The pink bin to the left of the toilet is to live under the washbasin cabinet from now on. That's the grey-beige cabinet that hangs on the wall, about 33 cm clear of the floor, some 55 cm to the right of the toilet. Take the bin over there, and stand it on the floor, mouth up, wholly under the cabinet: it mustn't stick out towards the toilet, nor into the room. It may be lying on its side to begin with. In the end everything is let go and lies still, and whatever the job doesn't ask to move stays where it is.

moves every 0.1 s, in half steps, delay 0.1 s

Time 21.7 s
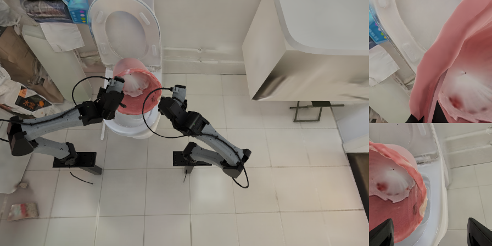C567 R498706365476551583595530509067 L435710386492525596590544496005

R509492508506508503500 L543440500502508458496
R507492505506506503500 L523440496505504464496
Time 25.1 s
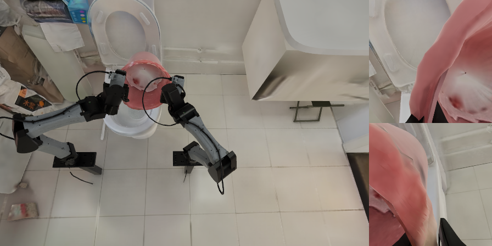C567 R497717384478553582595531505011 L443702387501525597597524493005

R502492502 L500504500
R502498498503496494500 L502506500
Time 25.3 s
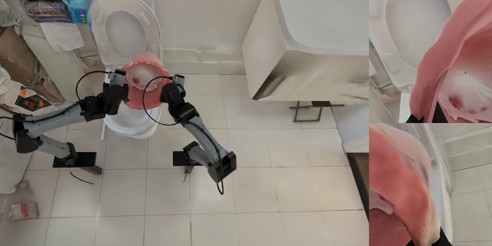C567 R496716384477551583594534505004 L443702387500524597597523494005

R502500498502496492500 L502506498
R502500498502496492497 L502506498
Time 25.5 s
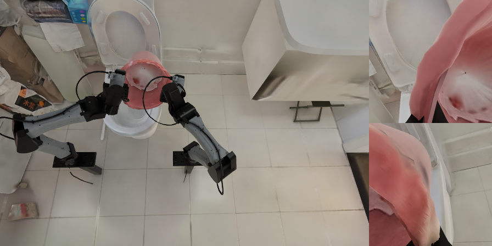C567 R496716384477551583594535505003 L443702387500524597597523494005

R502500498502496492497 L502506498
R502500498502496492497 L502506498
R502500498502496492497 L502506500
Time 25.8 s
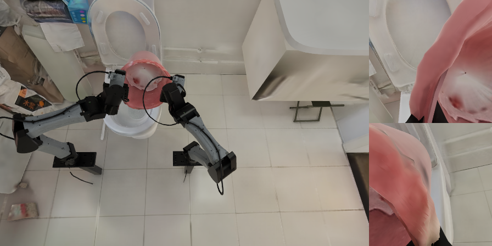C567 R496716384477551583594534505003 L443702387500524597597523494005

R500502498501496494497 L502506500
R500502498501496494497 L500506500
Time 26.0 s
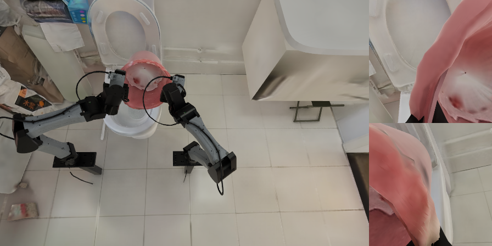C567 R497716384477550583594534506003 L443702387500524597597523494005

R500504498499496494497 L500506500
R500504498 L500506500
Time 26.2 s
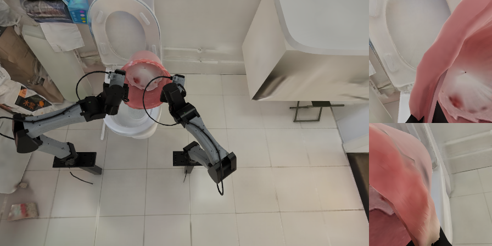C567 R497716384477550583594533506004 L443702387500524597597522494005

R500506498 L500506500
R500506498 L502506498
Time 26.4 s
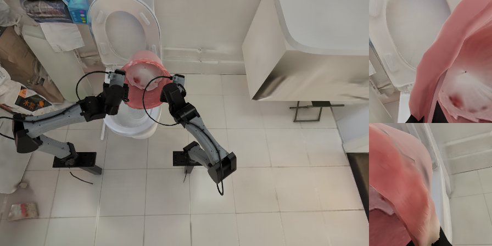C567 R497715384477550584594533507004 L443702387500524597597522494005

R500506498 L502506498
R498506498 L502506498
R500506498 L500504500
R500506498 L500504500497502504540
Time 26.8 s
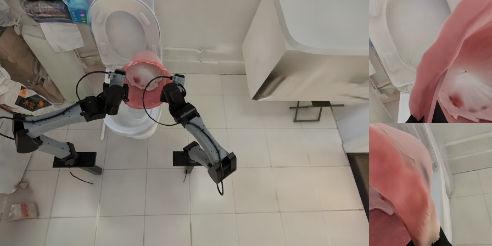C567 R497715384477550584594533507004 L443702387500524597597522494005

R500506498 L500504500497502504540
R496500499498504508497 L500500500500500500535
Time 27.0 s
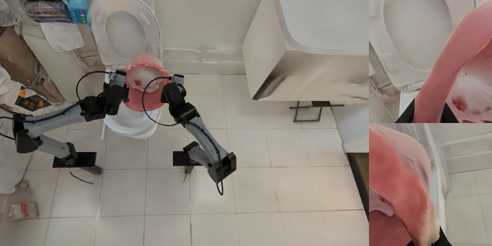C567 R498721383479557579597519512003 L443703387502526597596526491043

R492466511509512528497 L498498500501498494509
R491454517514516535497 L496492501503496493505
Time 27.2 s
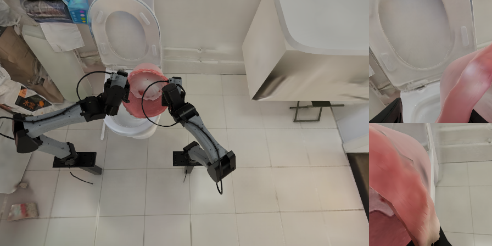C567 R498722382480560578598517513003 L444703386503526596596527490049

R490450518515516536497 L496492501503494493500
R490452518515516536497 L496494501503496493500
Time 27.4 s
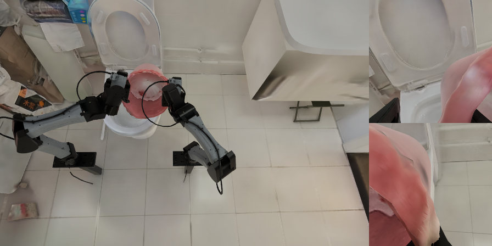C567 R498722382480560578598517512003 L444703386503526596596527490052

R490456518514516533497 L496494501502496492500
R491464517511514529497 L498492489501498494500
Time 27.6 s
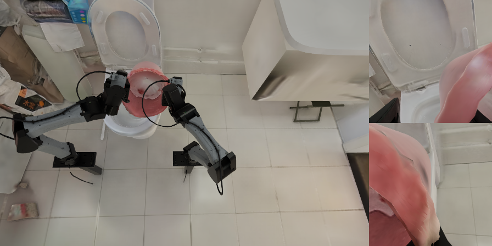C567 R498720382479557579597520512003 L444703386502525597596526491052

R493474515508512524497 L499492473
R496482509505508517497 L501482443
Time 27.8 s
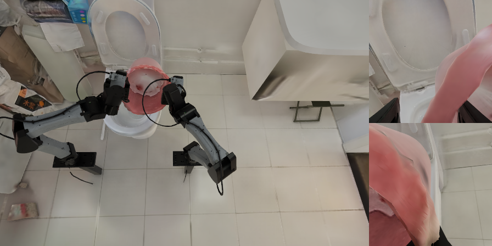C567 R497718383478554581596525510003 L443702386502525597597524492052

R497488506502506511497 L503474413
R516490499499508506497 L501470413
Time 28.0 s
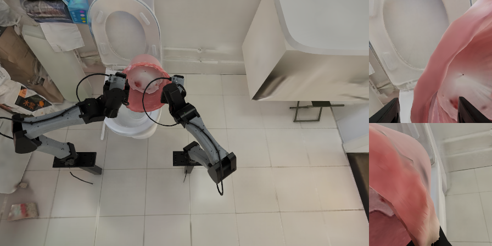C567 R497717384477552582595529508003 L445701381503525597597523491052

R534490494496510501497 L491470423500494502500
R581484481490522500497 L481484451499492504500
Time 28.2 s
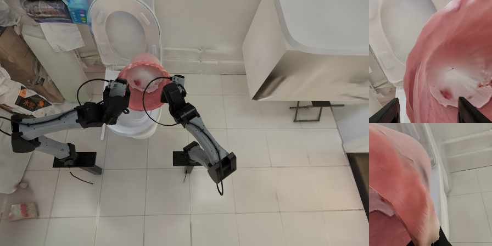C567 R498716384478551583595531506003 L447697372506524597597521489052

R622478471482532499497 L480496468498492508500
R650490464469542500497 L485506485498494510500
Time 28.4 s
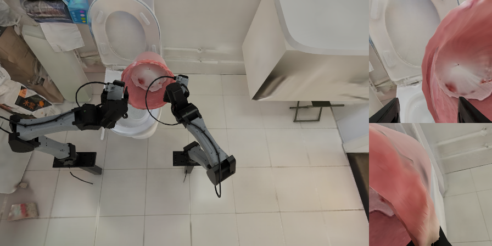C567 R504715384484552584595532499003 L446696370505524597597520490052

R652512460458546504497 L489506492498496510500
R638564470444542507497 L494506497498496508500
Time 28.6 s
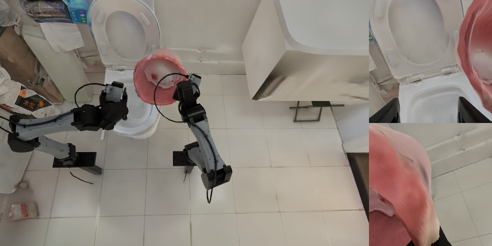C567 R519711383497554584593534482003 L445696369503524597597521492052

R621604477432536513497 L498504498498498508500
R598636489427524518497 L502504498499498506500
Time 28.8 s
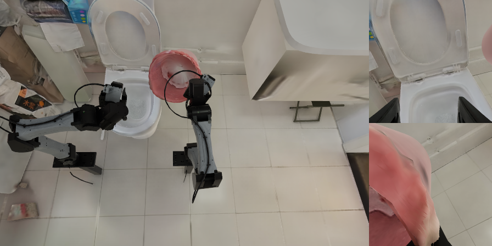C567 R533713382511561579586534462003 L444696368502524597597521492052

R580650495430514523497 L504506499500500508500
R566652497438506527497 L504506499500500508500
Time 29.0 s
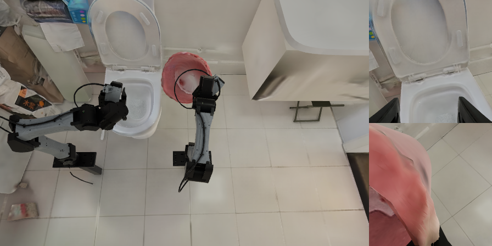C567 R544724383518575564579529445003 L444696368502524597597521493052

R560652493448504529497 L502506498499500506500
R556658493452502529497 L502504500
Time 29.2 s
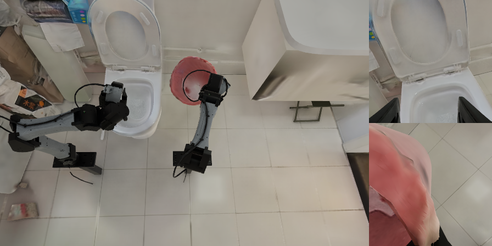C567 R555737384517586548571523434003 L444696368501525597597523493052

R556662495455500530497
R554660492460500529497
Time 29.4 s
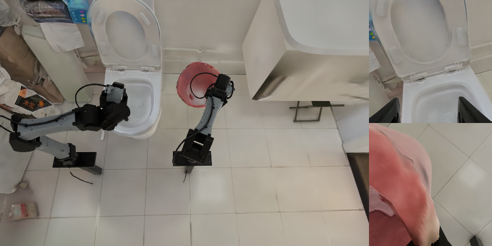C567 R560747385515591540567520428003 L444697368501525597597524493052

R554656492464500530497
R555654490468502528497
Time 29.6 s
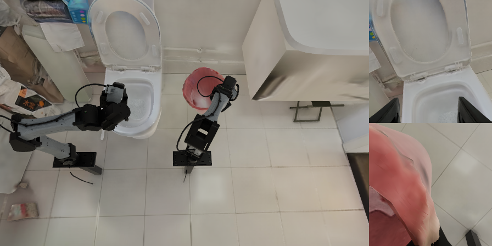C567 R568759386513595530562516424003 L444697368501525597597525493052

R558652487470502529497
R562646488474504528497
